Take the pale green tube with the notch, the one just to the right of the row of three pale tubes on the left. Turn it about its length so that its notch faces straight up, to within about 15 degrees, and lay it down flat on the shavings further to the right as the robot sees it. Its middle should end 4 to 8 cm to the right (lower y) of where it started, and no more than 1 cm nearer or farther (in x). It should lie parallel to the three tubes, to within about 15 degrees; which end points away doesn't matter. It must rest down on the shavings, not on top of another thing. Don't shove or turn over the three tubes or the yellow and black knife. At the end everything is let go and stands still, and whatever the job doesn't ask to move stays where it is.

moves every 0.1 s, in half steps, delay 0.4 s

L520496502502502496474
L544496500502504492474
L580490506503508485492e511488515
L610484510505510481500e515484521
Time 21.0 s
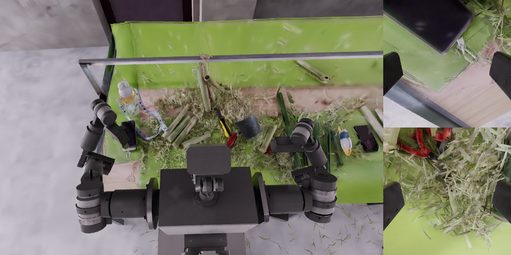C561 R611785367499600497600501502086e640757334 L405775384503600495574494433087e380745347

L622484510507512477500
L627486511508512474500
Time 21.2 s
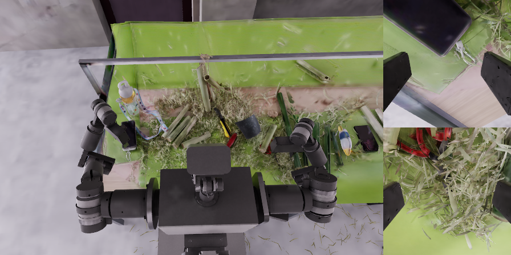C561 R611785367499600497600501502086e640757334 L409774385506600496574493433063e381745348

L627490511507510477500
L627490511507512477500e550508515
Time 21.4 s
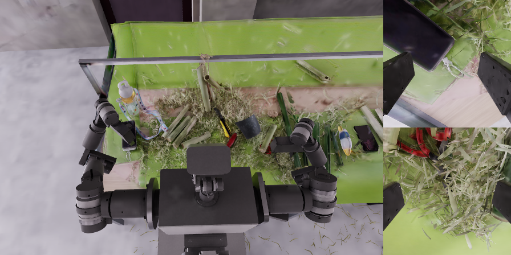C561 R611785367499600497600501502086e640757334 L421773387513599499572490431062e383744350

L629492510507512477500e550510510
L629496510507510477500
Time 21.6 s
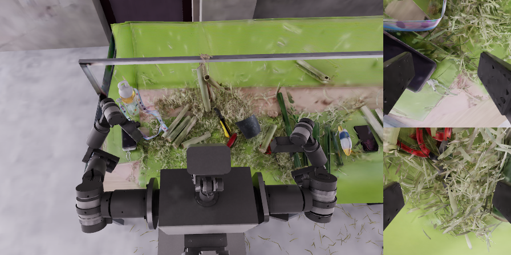C561 R611785367499600497600501502086e640757334 L434771388523597501568485428062e388744352

L630500508506512475500
L628504509507512477500
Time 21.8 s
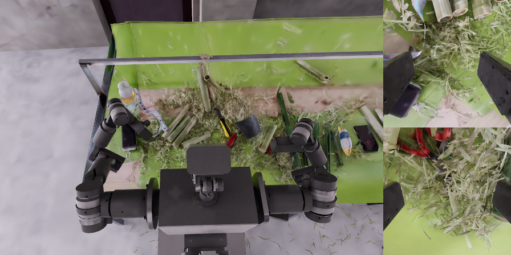C561 R611785367499600497600501502086e640757334 L448769390531595504563482425062e394745354

L623508509507510477500
L621512508507510477500
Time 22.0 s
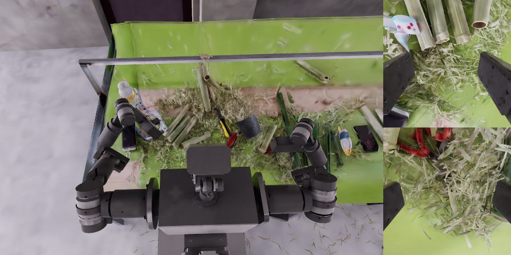C561 R611785367499600497600501502086e640757334 L462768393540592506560480422062e399746355

L589512501504508484500
L557510499503506489500
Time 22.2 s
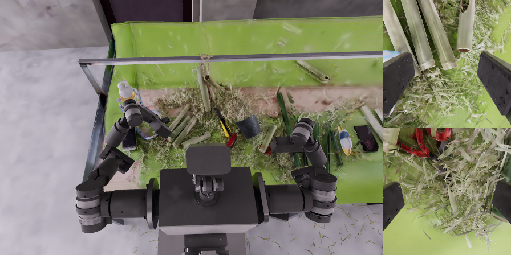C561 R611785367499600497600501502086e640757334 L476768395548587508554477419062e405748355

L530506496501504495500
L509504492e493496504
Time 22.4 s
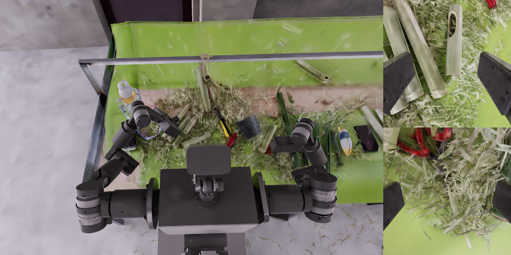C561 R611785367499600497600501502086e640757334 L489769397556583509550476417062e410750354

L502502492e490496503
L500502493
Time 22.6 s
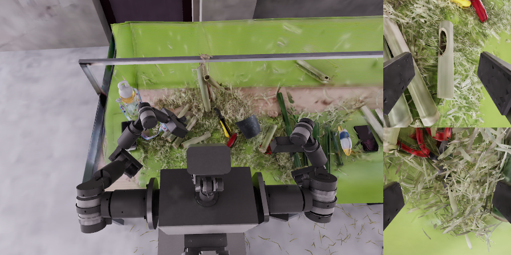C561 R611785367499600497600501502086e640757334 L495770397559580509547475416062e413751353

L502504492
L503504494
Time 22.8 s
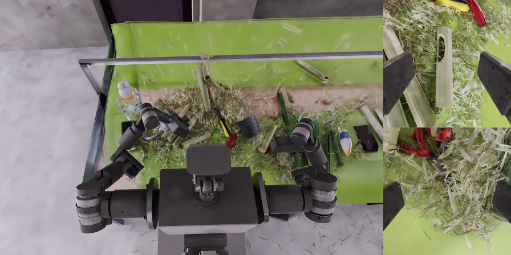C561 R611785367499600497600501502086e640757334 L496771397560580509547475416062e413751353

L502502496
hold
